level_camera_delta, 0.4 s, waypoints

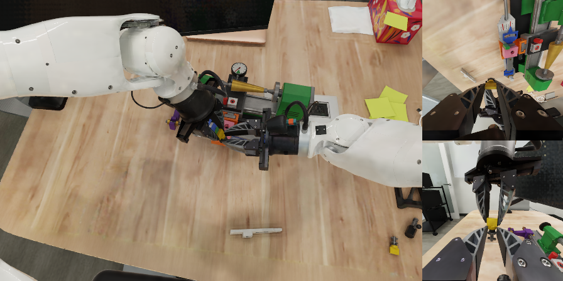R 37 591 320, -97 20 13, 13 -3 99, 17. L 18 565 322, 46 89 -7, 44 -15 89, 22. Camera 802, 0 88 47, 100 0 0

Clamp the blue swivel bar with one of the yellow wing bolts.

R500500499500500500515 L500499500500500500495
